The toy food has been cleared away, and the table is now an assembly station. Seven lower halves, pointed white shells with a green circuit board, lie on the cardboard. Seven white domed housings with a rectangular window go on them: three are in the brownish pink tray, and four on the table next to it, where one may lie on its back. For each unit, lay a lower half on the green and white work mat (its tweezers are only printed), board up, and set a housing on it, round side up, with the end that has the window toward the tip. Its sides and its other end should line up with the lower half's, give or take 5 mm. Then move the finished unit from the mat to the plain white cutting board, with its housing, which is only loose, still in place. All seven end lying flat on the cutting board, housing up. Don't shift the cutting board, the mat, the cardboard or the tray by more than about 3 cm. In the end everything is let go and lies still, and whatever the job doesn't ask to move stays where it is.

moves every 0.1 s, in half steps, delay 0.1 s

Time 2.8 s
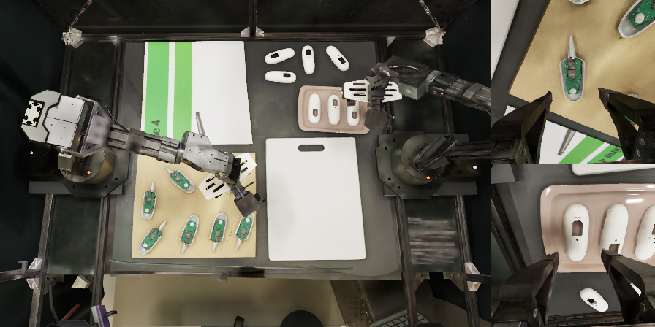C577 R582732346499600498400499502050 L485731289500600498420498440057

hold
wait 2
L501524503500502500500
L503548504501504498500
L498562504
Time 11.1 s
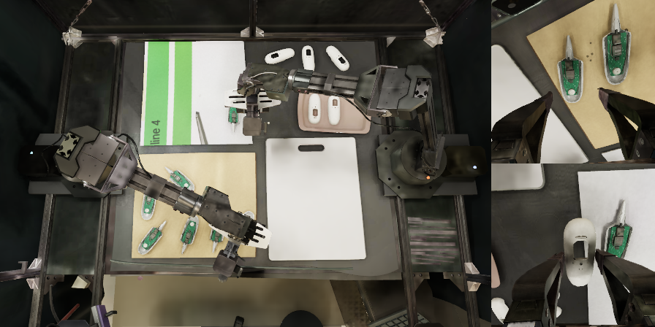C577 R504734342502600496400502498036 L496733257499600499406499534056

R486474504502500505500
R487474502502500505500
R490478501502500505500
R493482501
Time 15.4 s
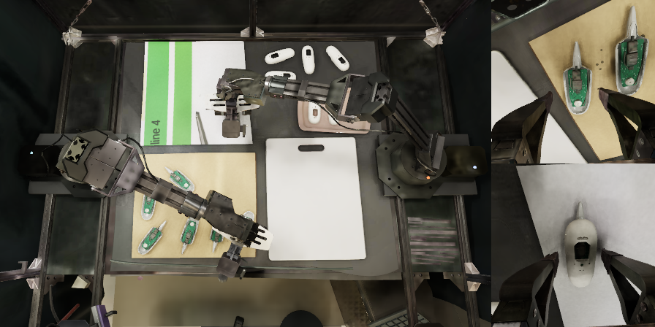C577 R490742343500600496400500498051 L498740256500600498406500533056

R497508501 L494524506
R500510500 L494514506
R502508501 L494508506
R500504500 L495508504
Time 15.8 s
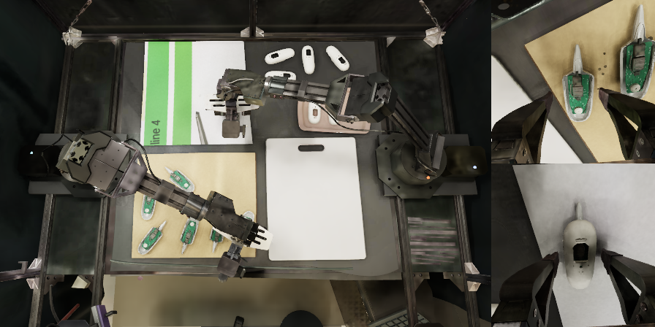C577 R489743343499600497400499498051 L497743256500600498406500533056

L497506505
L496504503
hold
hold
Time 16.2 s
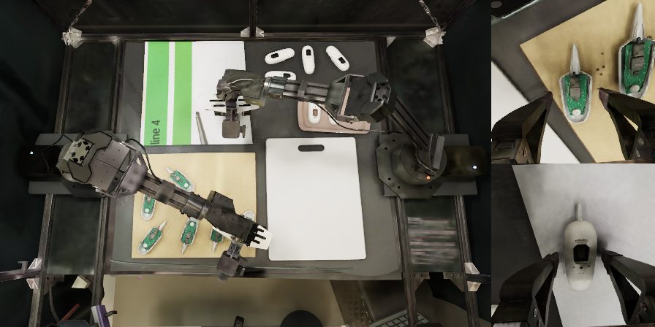C577 R489744343499600497400499498051 L497744256499600499406499534056

hold
hold
R500500500502500501480 L500500500500500500475
R500500500502500501480 L500500500500500500475
R500500500500500500489 L500500500500500500486
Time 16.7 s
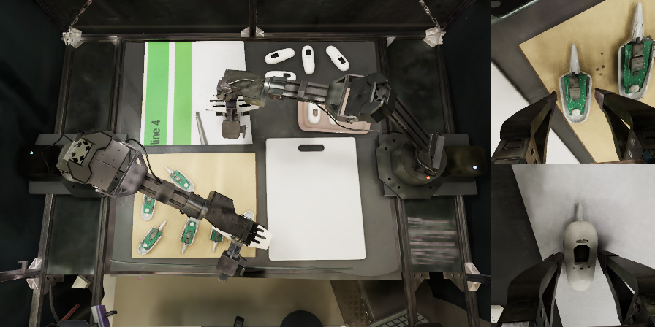C577 R489744343499600497400499498039 L497744257499600499406499534041

R500496500500500500495
R500498500500500500495
R500498500500500500495
R497454501502500501505 L500500500500500500506
R500412500
R508412489
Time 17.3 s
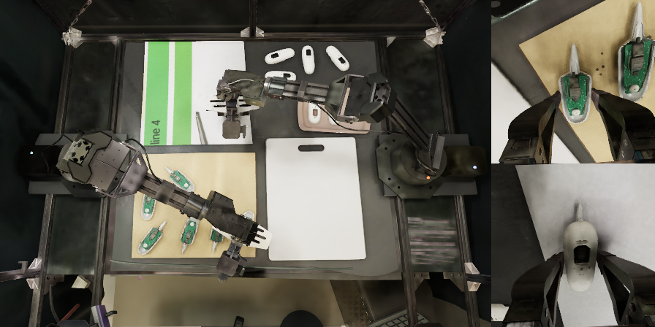C577 R490742343501600497400501498037 L497744257499600499406499534036

R517430477
R553462444 L500458500
R581480419 L500416500
R599484401 L504414514497498496500
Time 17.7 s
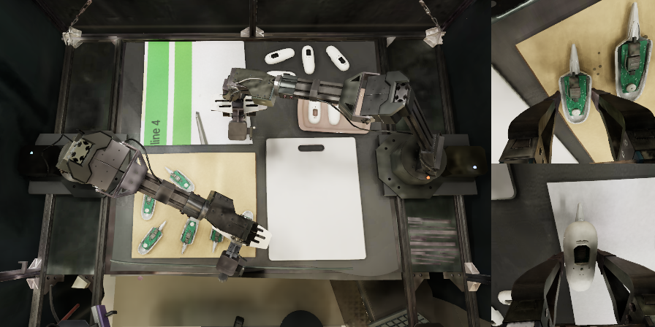C577 R497734337501600497400501499037 L496742257497600500406497534036

R607490394 L506432531497496494500
R612494395 L505462575497490494500
R612498395 L497478614497486496500
R614498396 L494484640499482497500
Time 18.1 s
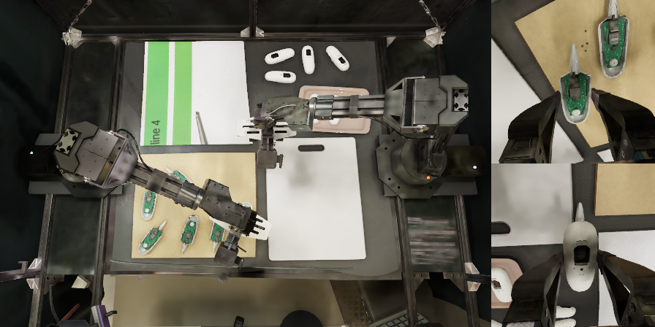C577 R515732318500600498400500498037 L495734265497600499405498531036

R615502396499498502500 L491486650499480497500
R615504396 L490488649500480496500
R615506396 L490488649500480496500
R616508395 L489488646500480496500
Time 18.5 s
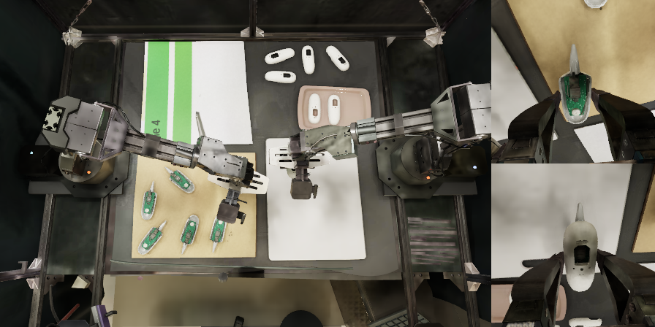C577 R535731299498600498400498498037 L493733291498600499402498520036

R616508395 L489490646499480497500
R616508395 L488492648499482497500
R617508397 L489492651499480497500
R612512402501496498500 L488508644500480496500
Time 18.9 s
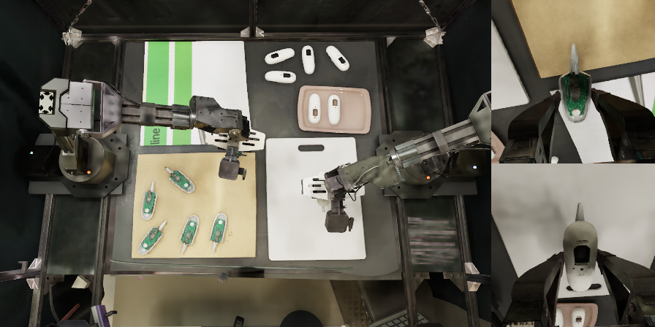C577 R555730280498600498400498499037 L491733318498600499400498509036

R611520405 L491522638500482496500
R583532431 L496538605499486497500
R558540452 L498546574500490500500
R528552481 L506540535
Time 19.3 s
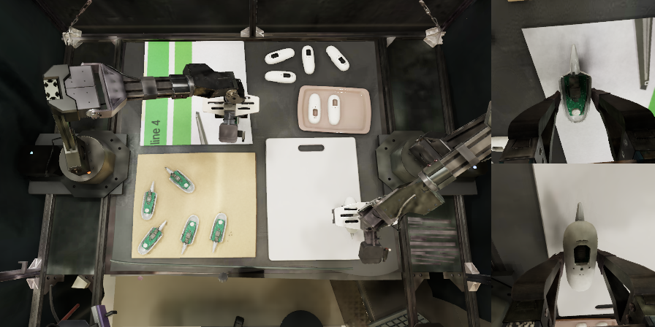C577 R572732264497600497400497497037 L488738340499600499400499499036

R513560498 L509534512
R504556505 L508522502
R503548506 L506516501
R502534505 L503512499
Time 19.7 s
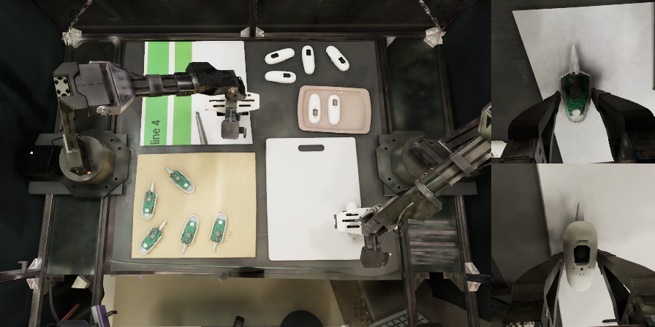C577 R574739262497600497400497497037 L488742343499600499400499497036

R503528506 L501508498
R503520506 L500506500
R505516507 L498506499
R505514507 L498506499
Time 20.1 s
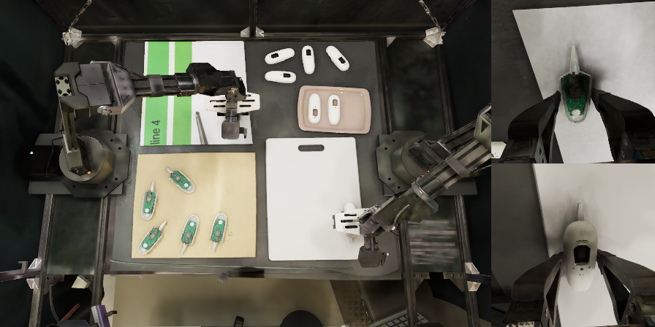C577 R574742262497600497400497497037 L489743343500600499400500497036

R505514507 L501504498
R503512506 L499504497
R503512506
R503508504
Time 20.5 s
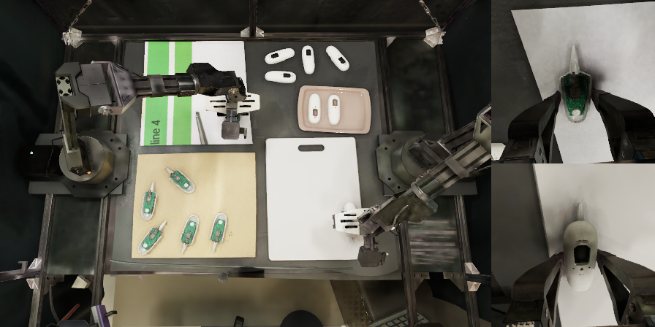C577 R574743262498600498400497497037 L489744343499600499400499498036

R503506504
R501504503
hold
hold
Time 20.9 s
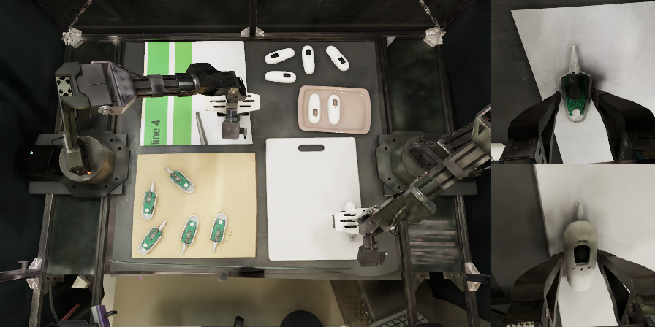C577 R574744262498600499400498497037 L489744343499600499400499498036

hold
hold
R500500500500500500516 L500502500501500498521
R500502500500500500516 L500504500500500500521
R500460500500500500510 L500460500500500500512
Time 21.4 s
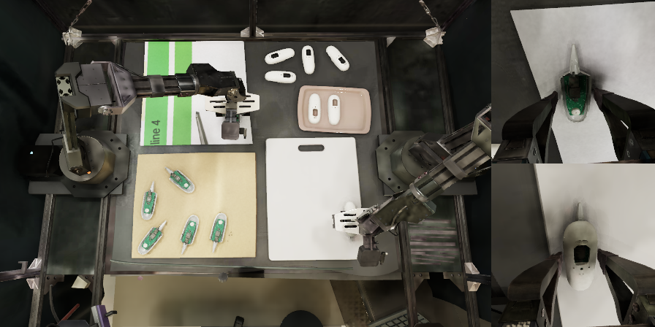C577 R574744262498600499400498497046 L489744343500600499400500498049

R500416500 L500414500
R496420495 L495414488500492496500
R494446494 L487434473501486494500
R487474511496504503505 L458464431500468496500
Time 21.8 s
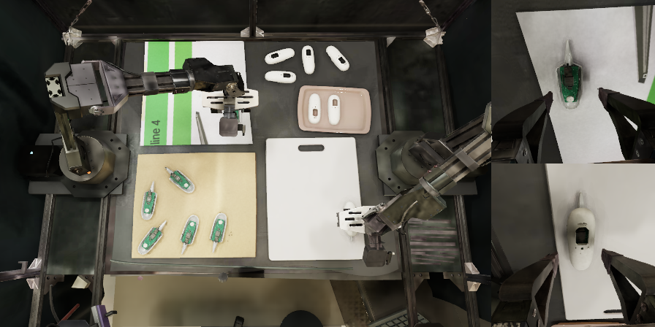C577 R576735263500600500400500497051 L486735342498600499400498495056

R479484527496508503505 L434480396502454496500
R463490569496520503500 L417486376502446496500
R456496606497528501500 L410490367502444496500
R449498632498536499500 L405494369501444498500
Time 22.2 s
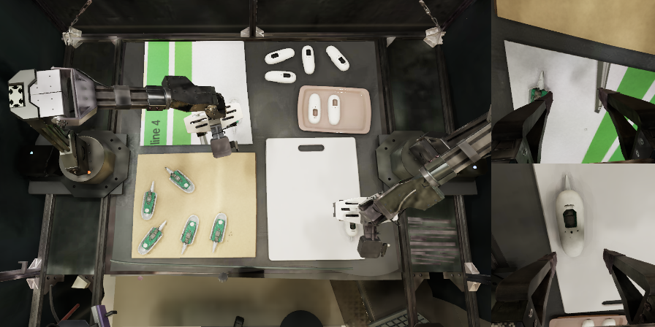C577 R571732271498600498400498504055 L474733325499600498406498465056

R448498642498540499500 L402496370501444498500
R450498643498540499500 L407498374499446497500
R450498643500540500500 L409500378499446497500
R443498642500540500500 L430502407501460498500
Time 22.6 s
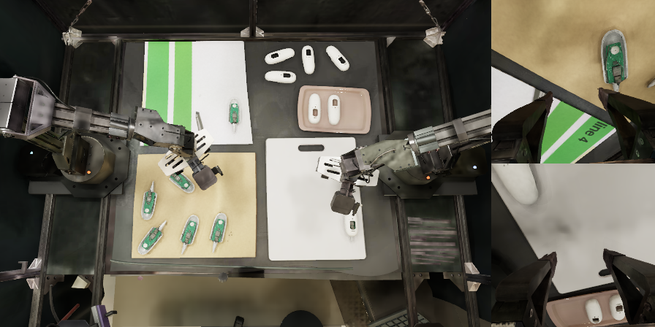C577 R562733295499600498404499527055 L457732301500600498426499433056

R439496642499538502500 L451502435501474498500
R438494644499538502500 L476502469501486498500
R437494646499538502500 L492502489
R435492645499538502500
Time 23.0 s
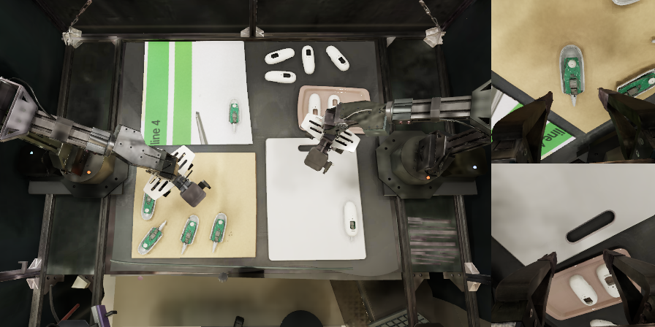C577 R553733320499600498413500550055 L449732290501600498438499422056

R437492646499538502500
R437490646501538503500
R439490647501538503500
R438490648503536504500
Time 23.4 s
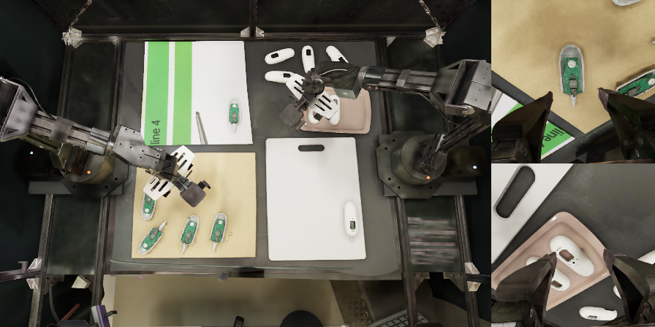C577 R543734345499600498427501569055 L449732290501600498438499421056

R440490649503538504500
R439486651503538504500
R439486651503538504500
R440486647503538504500
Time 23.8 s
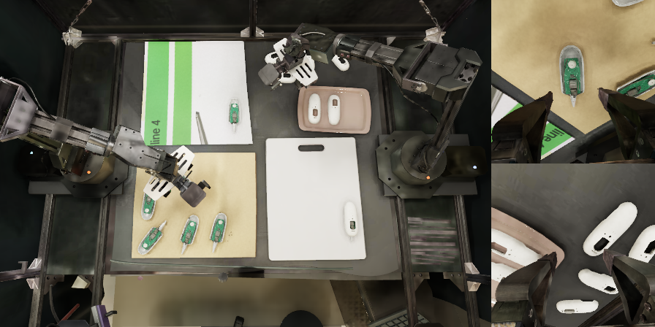C577 R533735370499600498445501584055 L449732290501600498438499421056

R445486643503536504500
R456486610503528504500
R468486580503520504500
R478480545504510505500
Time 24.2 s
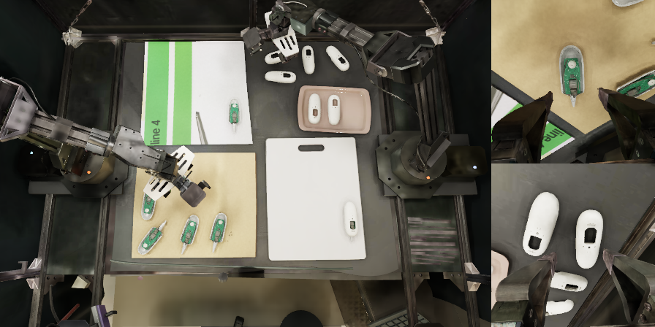C577 R525737391500600497463502593055 L449732290501600498438499421056

R488478523504504505500
R491474513504500505500
R491472509504500505500
R491472509504500505500
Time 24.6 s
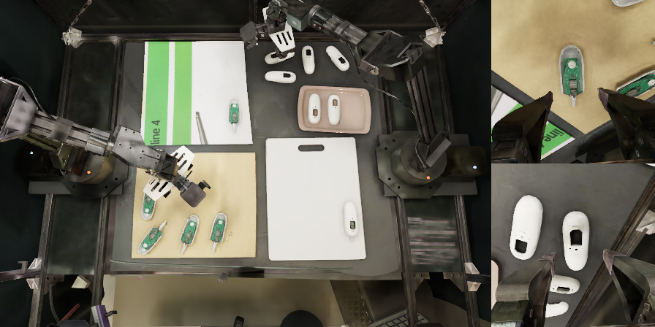C577 R524738394500600497466503594055 L449732290501600498438499421056

R493472510503500506500
R493476508504500505500
R495482504
R496482503
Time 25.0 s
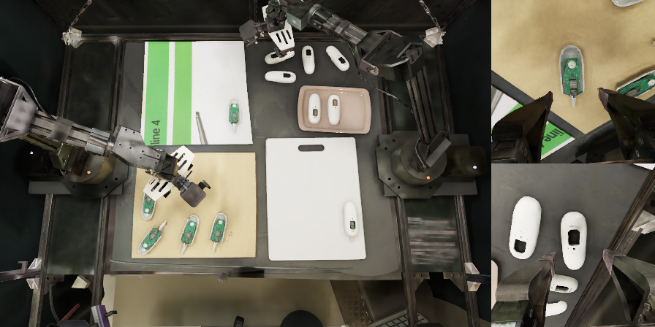C577 R523737395499600498466502594055 L449732290501600498438499421056

R498484504
R499490502
R500496500
hold
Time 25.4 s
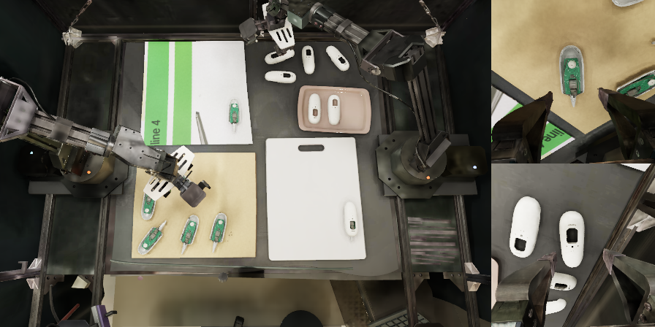C577 R522735395498600499466500594055 L449732290501600498438499421056

hold
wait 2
R504504497
R508508493
R513524489
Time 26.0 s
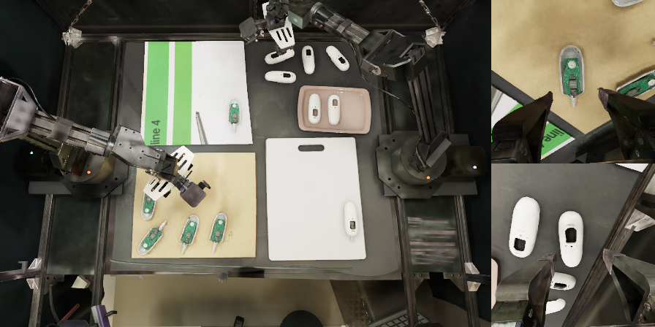C577 R522734395497600500466499594055 L449732290501600498438499421056

R514538487
R510552490
R506554494
R505550496
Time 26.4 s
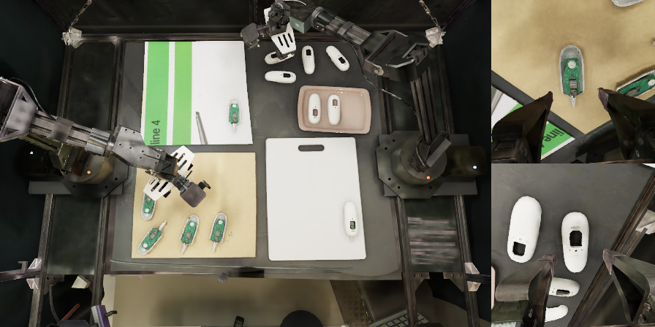C577 R523739394497600500466498594055 L449732290501600498438499421056

R506548494
R508542493
R509534491496500495500
R509528491496500495500
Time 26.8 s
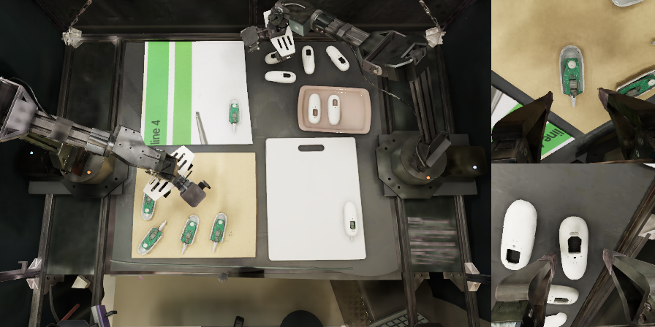C577 R523742394496600501466497594055 L449732290501600498438499421056

R508526493496500495500
R508526493496500495500
R508526493
R506520494
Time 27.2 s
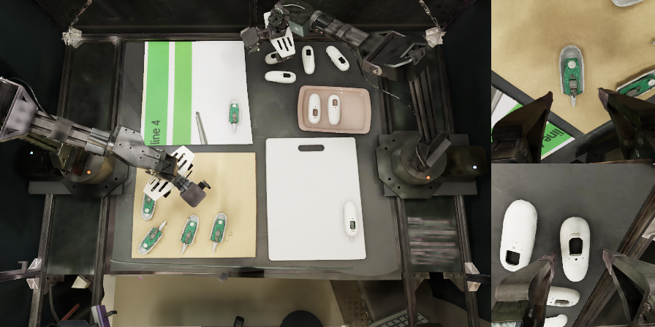C577 R524743394496600501466498594055 L449732290501600498438499421056

R505512496
R501506498
R501504498
hold
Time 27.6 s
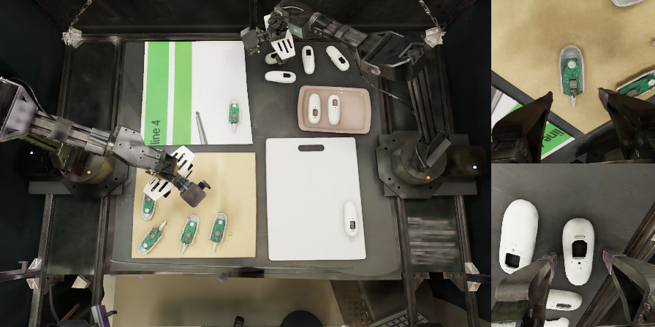C577 R524745394498600500466500594055 L449732290501600498438499421056

hold
hold
hold
R499498502500500500475
R500500500500500500475
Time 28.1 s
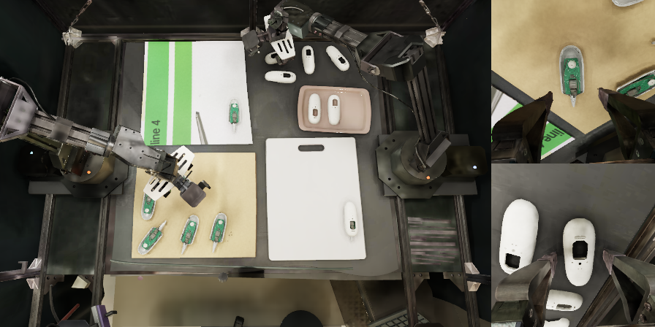C577 R524746393498600499466500594051 L449732290501600498438499421056

R500498500500500500486
R499498502502500501495
R501498503500500500495
R497498501499500502495
R499448502499500502505
R499402502
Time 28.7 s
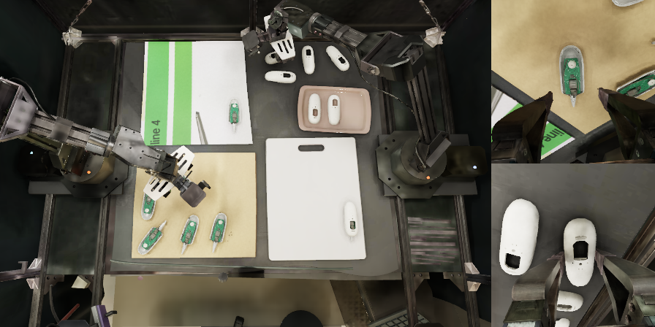C577 R524745393498600499466501594036 L449732290501600498438499421056

R490402490504490502500
R480426473504478505500
R463458434503452504500
R447472396502430501500
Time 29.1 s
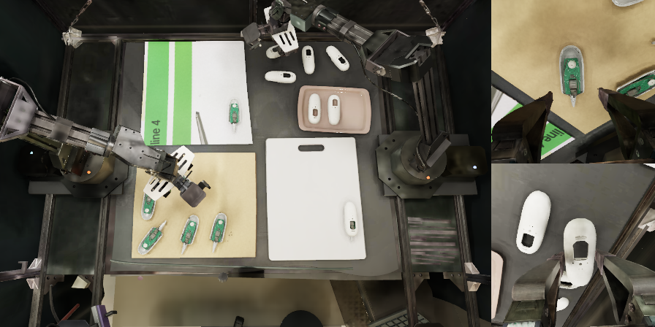C577 R524734391499600498459501591036 L449732290501600498438499421056

R436482370502418501500
R434482362501412503500
R436484363501410503500
R439486365502412501500
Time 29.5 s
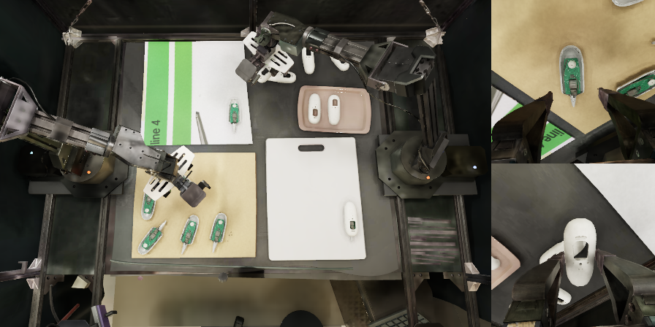C577 R515733374499600498424501565036 L449732290501600498438499421056

R442488368500416500500
R445488370500418500500
R459488400500436500500
R472488430499456502500
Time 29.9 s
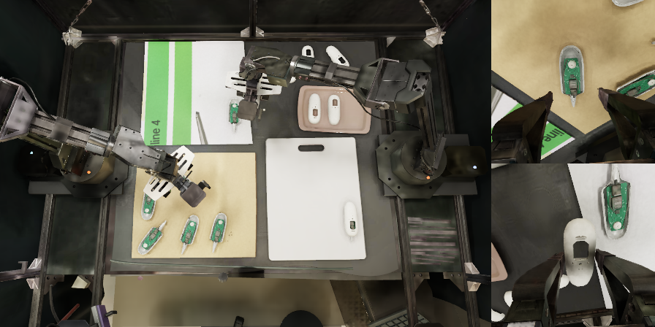C577 R504732349500600497401501512036 L449732290501600498438499421056

R486488467501478503500
R492488489501492503500
R496490495
R496490498
